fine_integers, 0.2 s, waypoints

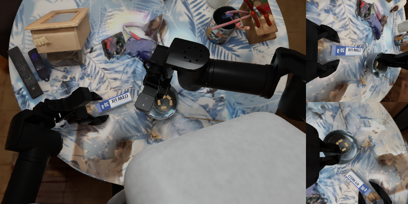R 346 33 51, -11 5 -99, 43 90 0, 5. L 319 233 13, 19 -54 -82, -94 -34 0, 67. Camera 147 53 870, 21 -1 -98, -6 -100 0
34633,3307,5095,-6668,-29445,-397,515,31890,23313,1296,22118,-15555,6925,6688

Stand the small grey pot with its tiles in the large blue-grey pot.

34571,3347,4993,-6538,-29451,-433,1200,31883,23334,1317,22165,-15545,7017,2267
